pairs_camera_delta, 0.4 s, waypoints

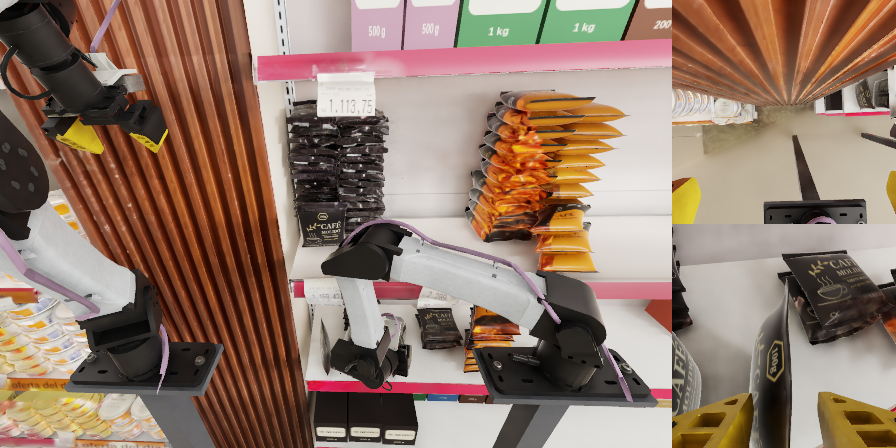R 165 332 783, 48 5 88, 88 0 -48, 33. L -344 -128 474, 5 55 83, 100 -1 -6, 94. Camera 801, -4 -86 -50

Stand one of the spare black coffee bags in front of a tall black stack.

R: position x=-4 y=+0 z=+4 rotation rx=-0.5 ry=-0.3 rz=+0.4 grip=-1
